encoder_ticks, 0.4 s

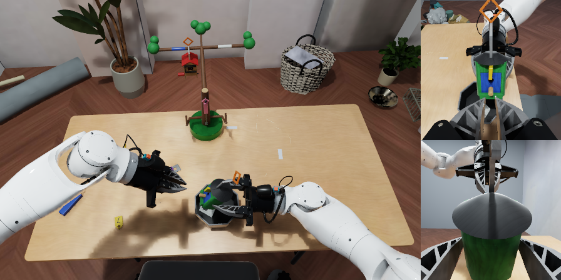R joints -58 -45 28 -78 61 -28 63, 366 -22 185, 0 99 12, 100 0 0, 56. L joints 23 -22 -16 -112 -49 26 -51, 363 66 240, 2 -76 -65, -100 -3 0, 9. Camera 5 -15 974, 57 1 -82, 1 -100 -1
1384,1541,2372,1157,2743,1727,2766,56,2314,1799,1861,771,1496,2344,1473,9

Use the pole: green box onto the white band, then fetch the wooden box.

1430,1569,2360,1158,2691,1786,2764,16,2347,1849,1868,807,1493,2292,1494,9
